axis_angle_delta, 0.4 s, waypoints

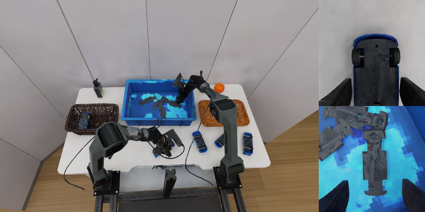R 476 -117 87, 16 34 -93, 89 -46 -2, 61. L 169 -13 43, 10 -24 -97, -88 -48 2, 54. Camera -192 35 1018, 55 -2 -84, -4 -100 0

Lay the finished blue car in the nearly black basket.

right rotation: 0.20 0.85 0.48 0.1; gripper: 6.2
left position: -0.2 0.5 -0.8; rotation: 0.96 0.28 0.01 0.9; gripper: 4.1
